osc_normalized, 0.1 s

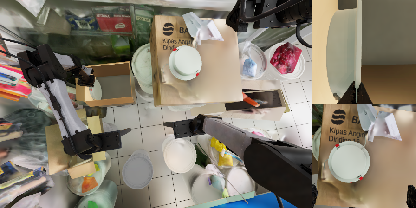R 267 -280 342, 54 -4 -84, -1 -100 4, 94. L 375 352 -277, -18 -2 -98, -5 -100 3, 3. Camera 57 -4 568, 14 -10 -98, -15 -99 8

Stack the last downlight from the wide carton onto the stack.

[0.000, 0.000, 0.000, 0.000, 0.000, 0.000, -1.00, -0.030, -0.023, 0.124, -0.008, 0.028, 0.007, 1.00]
